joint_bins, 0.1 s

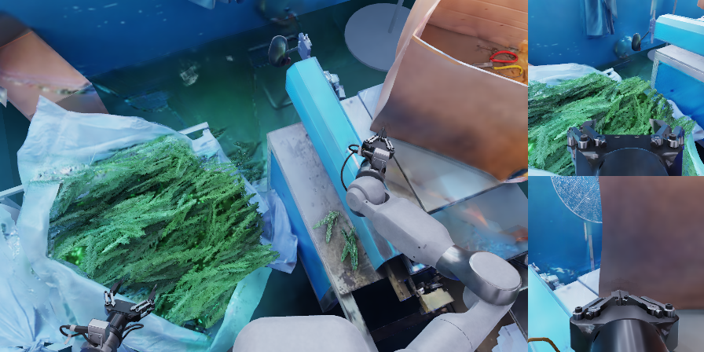R joints 3 40 -56 84 92 6 56, 729 -379 59, 87 -37 -34, -39 -92 0, 0. L joints 120 -71 -71 -136 -26 30 29, 299 336 21, 79 -19 -58, -25 -97 -2, 88. Camera 52 6 1213, 42 -1 -91, -4 -100 0

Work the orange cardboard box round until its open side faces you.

127 119 128 140 125 131 128 0 128 128 128 128 128 128 128 255
